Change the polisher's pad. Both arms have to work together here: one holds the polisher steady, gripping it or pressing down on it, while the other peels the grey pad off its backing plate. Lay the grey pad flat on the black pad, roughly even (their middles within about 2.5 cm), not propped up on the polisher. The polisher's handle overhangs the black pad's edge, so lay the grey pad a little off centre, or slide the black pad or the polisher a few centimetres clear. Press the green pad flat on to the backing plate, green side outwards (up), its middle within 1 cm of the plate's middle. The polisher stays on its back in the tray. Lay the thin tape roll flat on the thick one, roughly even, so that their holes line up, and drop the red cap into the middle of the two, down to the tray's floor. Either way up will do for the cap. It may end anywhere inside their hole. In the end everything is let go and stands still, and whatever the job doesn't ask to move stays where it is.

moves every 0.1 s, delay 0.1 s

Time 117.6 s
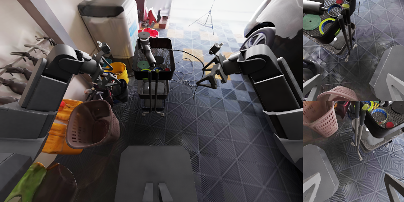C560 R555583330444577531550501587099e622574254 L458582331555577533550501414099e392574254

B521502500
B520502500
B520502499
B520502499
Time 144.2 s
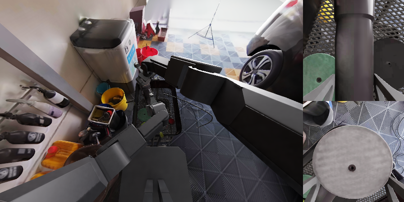C560 R485633366487598512563499577096e539552307 L499653323483588545594501533057e456604254

R498487499508498496490
R502489498508500494490 Le496497506
R502484496502498499490 Le496496506
R500480494496496503490
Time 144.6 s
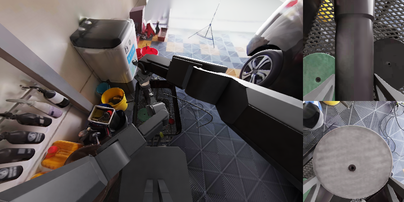C560 R485627367493597522564488575096e544552308 L499654323484588544594500534057e456603255

R516486494496498504490
R532492496499499503490
R537500493
R535504490498499502490
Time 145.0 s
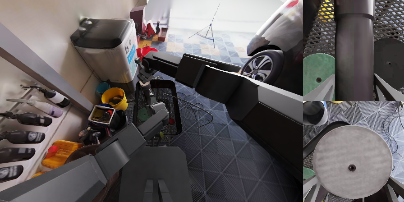C560 R493623365490598519563492577096e554553308 L499653323484588544594501533057e455603256

R529508483497498503490
R531508483497498503490
R524505489498499502490
R525504491499500502490 L502500500500498500490
